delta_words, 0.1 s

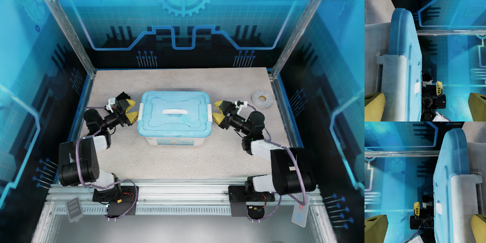R 146 749 488, -81 0 59, 1 100 1, 75. L -218 752 497, 83 1 56, 0 -100 1, 75. Camera 959, 0 87 50, 100 0 0

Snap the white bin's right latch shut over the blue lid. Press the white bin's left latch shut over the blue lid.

R right 4 down 4 tipnear 1 L left 6 down 1 cw 1 open 1
